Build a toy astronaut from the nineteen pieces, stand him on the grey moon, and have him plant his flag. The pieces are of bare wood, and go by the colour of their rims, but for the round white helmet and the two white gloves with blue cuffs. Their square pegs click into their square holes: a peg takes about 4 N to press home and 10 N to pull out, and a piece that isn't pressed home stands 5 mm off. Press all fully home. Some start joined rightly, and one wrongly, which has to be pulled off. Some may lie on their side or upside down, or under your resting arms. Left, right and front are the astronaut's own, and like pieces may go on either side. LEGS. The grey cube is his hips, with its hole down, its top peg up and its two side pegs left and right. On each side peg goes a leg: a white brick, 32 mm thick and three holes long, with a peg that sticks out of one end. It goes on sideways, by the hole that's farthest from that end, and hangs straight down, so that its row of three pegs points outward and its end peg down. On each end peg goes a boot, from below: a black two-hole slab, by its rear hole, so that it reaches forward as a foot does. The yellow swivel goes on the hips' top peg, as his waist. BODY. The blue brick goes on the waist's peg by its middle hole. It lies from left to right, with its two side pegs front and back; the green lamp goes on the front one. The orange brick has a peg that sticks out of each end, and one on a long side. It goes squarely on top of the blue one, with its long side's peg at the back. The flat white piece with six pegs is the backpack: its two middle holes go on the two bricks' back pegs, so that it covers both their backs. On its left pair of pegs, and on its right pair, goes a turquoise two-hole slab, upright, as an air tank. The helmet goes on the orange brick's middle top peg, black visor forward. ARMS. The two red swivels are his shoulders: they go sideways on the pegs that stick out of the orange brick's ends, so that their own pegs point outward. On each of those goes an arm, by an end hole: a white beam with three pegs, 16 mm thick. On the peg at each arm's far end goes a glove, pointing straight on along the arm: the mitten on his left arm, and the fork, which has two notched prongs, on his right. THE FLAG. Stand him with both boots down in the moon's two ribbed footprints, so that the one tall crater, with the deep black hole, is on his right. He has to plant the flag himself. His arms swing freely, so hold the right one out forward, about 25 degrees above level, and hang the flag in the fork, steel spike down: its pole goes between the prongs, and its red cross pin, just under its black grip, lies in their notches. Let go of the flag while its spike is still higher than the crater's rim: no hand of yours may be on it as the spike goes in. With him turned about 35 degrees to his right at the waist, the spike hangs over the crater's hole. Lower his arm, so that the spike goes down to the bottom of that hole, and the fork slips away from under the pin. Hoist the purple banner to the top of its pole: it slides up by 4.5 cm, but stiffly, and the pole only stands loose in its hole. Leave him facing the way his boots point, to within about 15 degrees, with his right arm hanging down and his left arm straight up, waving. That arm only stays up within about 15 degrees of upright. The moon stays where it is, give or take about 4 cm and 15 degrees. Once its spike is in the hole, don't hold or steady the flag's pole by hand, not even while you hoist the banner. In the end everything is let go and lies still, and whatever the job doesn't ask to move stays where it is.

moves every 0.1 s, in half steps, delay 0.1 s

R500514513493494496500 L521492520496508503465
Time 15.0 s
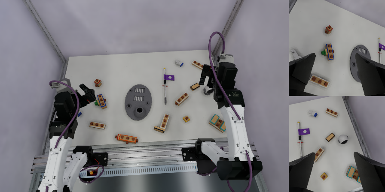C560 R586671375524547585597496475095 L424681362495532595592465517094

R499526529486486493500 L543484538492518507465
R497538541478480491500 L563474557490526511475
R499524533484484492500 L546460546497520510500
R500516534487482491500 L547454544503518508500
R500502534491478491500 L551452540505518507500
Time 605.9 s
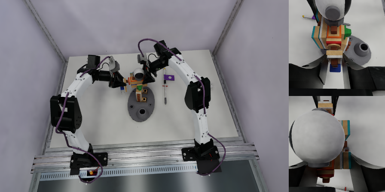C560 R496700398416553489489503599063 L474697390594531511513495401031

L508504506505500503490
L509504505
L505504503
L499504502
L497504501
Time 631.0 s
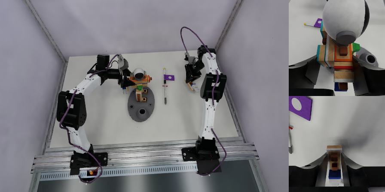C560 R574736416461592507589535530031 L486699396596527512513495401063

R404392455473542540490
R405390453472542542490
R409390450468540540490
R409388453468540540490
R411388459466538539490
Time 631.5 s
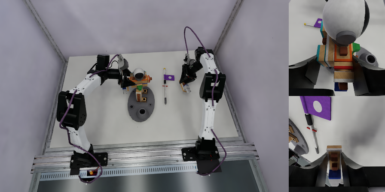C560 R562732411448585503585552501031 L486699396596527512513495401063

R411390454464538540490
R414388458462536539490
R417388455460536538490
R422386460460536538490
R423386458458536537490
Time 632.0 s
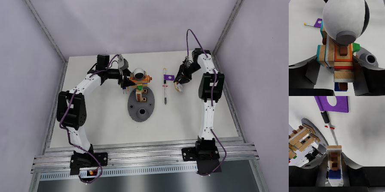C560 R551727408437577498575560472031 L486699396596527512513495401063

R426386460458534537490
R427384462458534537490
R431384464458532537490
R434386466457532536490
R437386470457530536490
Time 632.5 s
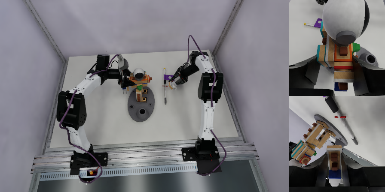C560 R542722404426567493559558443031 L486699396596527512513495401063

R439386471457530536490
R442388472456530533490
R444388473456528533490
R448388475456528533490
R449388476455526535490
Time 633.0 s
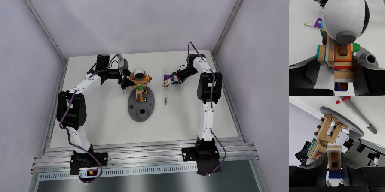C560 R535718401418557489541544421031 L486699396596527512513495401063

R455392474454524532490
R457392478456524533490
R460394477457522532490
R463394476458520530490
R465394480460518529490
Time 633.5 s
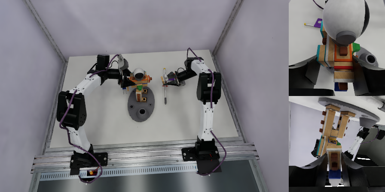C560 R529714399412546487526524406031 L486699396596527512513495401063

R470396480462516530490
R473400479465516529490
R475402478466514527490
R478406482471512526490
R479404485476512524490
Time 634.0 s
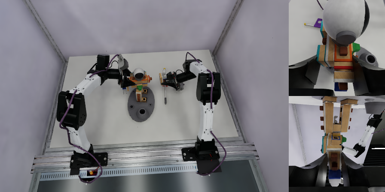C560 R526712398408537486517505402031 L486699396596527512513495401063

R476408490481512524490
R475412492483512520490
R470412489490508520490
R470414484494504520490
R471414478496502521490
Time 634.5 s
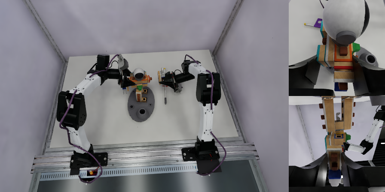C560 R523711399406533488511495401031 L486699396596527512513495401063

R473416477497500519490
R475416474497500519490
R475416474497500519490
R479416471497500519490
R483416476498500517490
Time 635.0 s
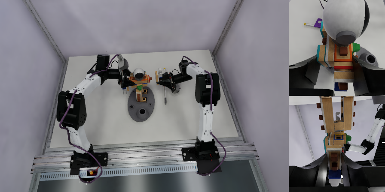C560 R519711398406533487511494401031 L486699396596527512513495401063

R489416478500500518490
R492418480500500518490
R493418478500500518490
R494418477498498517490
R495422479501498516490
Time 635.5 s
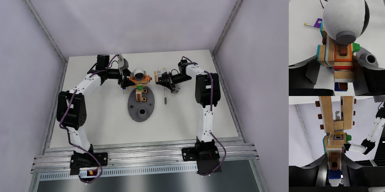C560 R518709398406532488511494401031 L486699396596527512513495401063

R495436484500498513490
R497456489501500512490
R500478496501500507490
R501496498
R502508501
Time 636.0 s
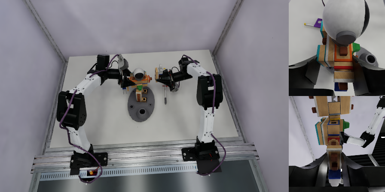C560 R518699395404525487512495401031 L486699396596527512513495401063

R502510501
R502512501
R501510503
R501510503
R501510503
R501510503
R501510503
R501510503
R495512504500498496490
R490514506503498495490
R487514507504496493490
R481510506505496494490
R478508507505496494490
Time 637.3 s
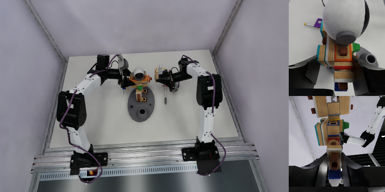C560 R517700395404524487512494401031 L486699396596527512513495401063

R481504506505498494490
R486504509505500494490
R492504512505500494490
R495504509505500496490
R496502507505500496490
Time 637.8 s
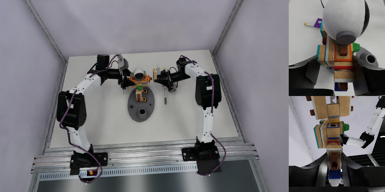C560 R515700395404525485514494401031 L486699396596527512513495401063

R496502507505500496490
R496502507505500496490
R496500507
R497498505
R498498504
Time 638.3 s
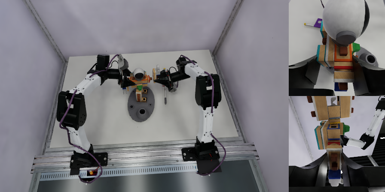C560 R515701395405527486513495401031 L486699396596527512513495401063

hold
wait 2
R496498503
R494494503496500498490
R495494504
R497496501
